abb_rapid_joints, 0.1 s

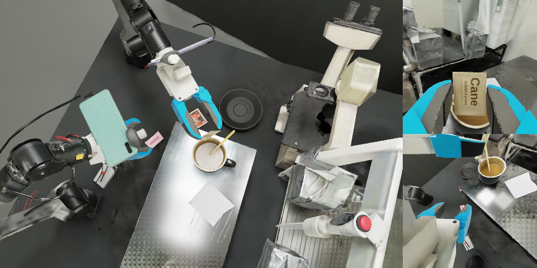R joints 56 45 -58 -1 65 153, 149 -66 214, 34 49 -81, 61 -76 -21, 67. L joints -41 60 -50 15 6 115, 328 -27 293, 71 -66 -23, -66 -74 12, 43. Camera 372 -244 1014, -7 27 -96, 96 26 0
T_ROB_R: MoveAbsJ [55.8,45.4,-58.1,-0.6,64.9,152.6], vmax, fine, tool0;
T_ROB_R: g_MoveTo 66.8;
T_ROB_L: MoveAbsJ [-41.1,60.3,-49.6,14.7,5.7,115.4], vmax, fine, tool0;
T_ROB_L: g_MoveTo 42.9;

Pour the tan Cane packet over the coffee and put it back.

T_ROB_R: g_MoveTo 66.3;
T_ROB_L: MoveAbsJ [-38.7,66.1,-45.4,23.2,-11.5,108.4], vmax, fine, tool0;
T_ROB_L: g_MoveTo 39.6;
